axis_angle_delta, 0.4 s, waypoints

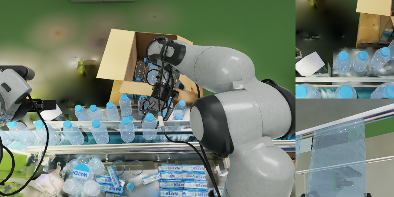R 386 -42 254, -77 36 -52, -43 -90 1, 59. L 349 296 507, 50 0 -87, -1 -100 0, 89. Camera 49 -30 1068, 49 -1 -87, -1 -100 0

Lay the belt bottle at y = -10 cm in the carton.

right position: 0.6 -0.3 8.0; rotation: -0.70 0.49 -0.52 1.1; gripper: 1.9
